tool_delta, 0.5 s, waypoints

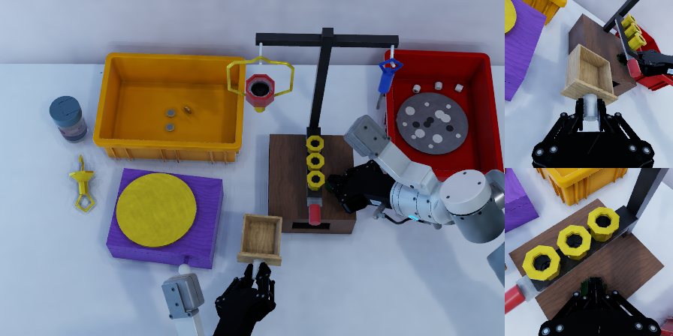R 129 988 465, -60 66 45, 59 -1 80, 0. L 8 977 313, 32 32 89, 82 -57 -8, 17. Camera 1056, 0 90 44, 100 0 0

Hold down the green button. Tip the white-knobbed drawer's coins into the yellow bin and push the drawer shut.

R500500500 L435534525504504497483
